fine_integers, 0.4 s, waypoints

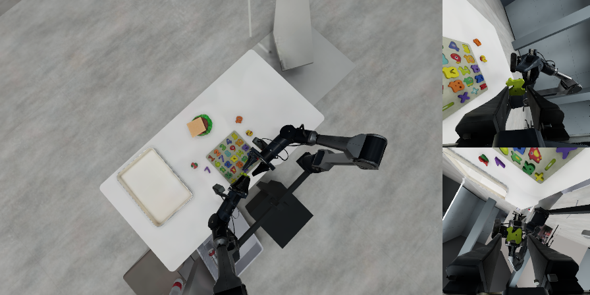R 198 -11 201, -5 95 -31, -88 -18 -43, 46. L 186 32 197, 25 -95 -16, -26 -23 94, 33. Camera 290 79 943, 9 -8 -99, -66 -75 0
19799,-1090,20063,-16977,9855,7734,4613,18602,3200,19702,17542,-529,4261,3269

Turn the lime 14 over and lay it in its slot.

19384,962,20166,-16835,10050,7718,4738,18587,3199,19694,17542,-519,4261,2758
